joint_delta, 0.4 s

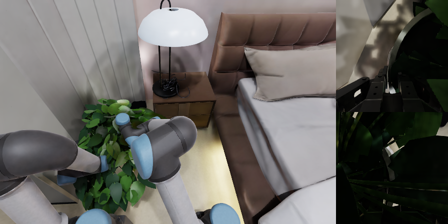R joints -148 -52 97 -141 -84 8, 477 237 238, 4 14 -99, 42 -90 -11, 13. L joints -169 -73 144 -177 -92 -14, 382 454 236, 28 1 -96, 41 -91 11, 13. Camera -105 -23 1187, 68 -3 -73, -4 -100 0

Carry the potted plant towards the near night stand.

R473487521492500483487 L450497506494517458487
